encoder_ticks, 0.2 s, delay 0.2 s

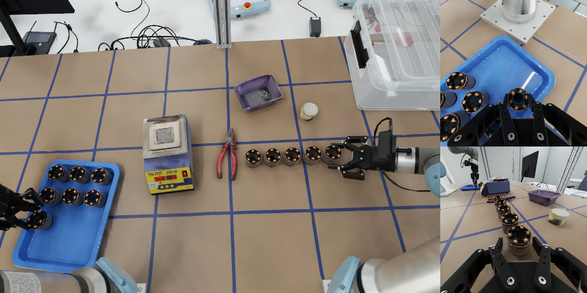R joints 48 -66 131 -118 -35 -133, 476 -335 22, 29 84 -46, 94 -34 -1, 72. L joints -38 -98 -123 -70 95 193, 303 583 57, -30 -23 -93, -61 79 0, 50. Camera 179 -8 793, 41 4 -91, -3 -100 -6
2589,1300,3536,710,1648,534,72,1617,930,651,1250,3129,4244,50

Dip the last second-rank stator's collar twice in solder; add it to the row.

2581,1247,3528,776,1644,522,73,1618,965,674,1195,3129,4245,10
